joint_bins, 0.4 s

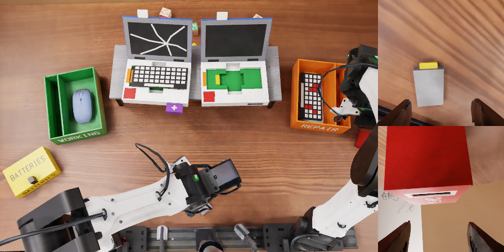R joints -17 109 76 -63 51 -77, 271 -474 129, -30 -72 -63, 90 -44 7, 50. L joints -66 88 48 -44 -1 -103, 108 8 56, 5 -11 -99, 60 -79 12, 55. Camera 24 27 902, 31 1 -95, -2 -100 -2

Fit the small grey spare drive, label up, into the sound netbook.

129 120 129 127 131 130 135 127 139 129 128 127 126 152
